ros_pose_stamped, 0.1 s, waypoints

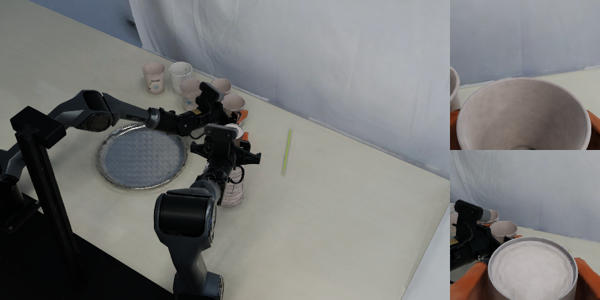R 352 -159 224, 93 30 -20, 31 -95 0, 56. L 597 -16 62, 93 -26 -27, -27 -96 0, 78. Camera -496 -666 1215, 59 36 -72, 53 -85 0
right_pose: {position: {x: 0.3523, y: -0.1588, z: 0.2239}, orientation: {x: -0.766, y: -0.122, z: -0.623, w: 0.099}}
right_gripper: {position: 0.0564}
left_pose: {position: {x: 0.5972, y: -0.0158, z: 0.0615}, orientation: {x: 0.789, y: -0.112, z: 0.598, w: 0.082}}
left_gripper: {position: 0.0780}

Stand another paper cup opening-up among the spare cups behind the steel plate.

right_pose: {position: {x: 0.3517, y: -0.1588, z: 0.2397}, orientation: {x: -0.766, y: -0.122, z: -0.623, w: 0.102}}
right_gripper: {position: 0.0495}
left_pose: {position: {x: 0.5843, y: -0.0130, z: 0.0642}, orientation: {x: 0.791, y: -0.111, z: 0.596, w: 0.087}}
left_gripper: {position: 0.0775}
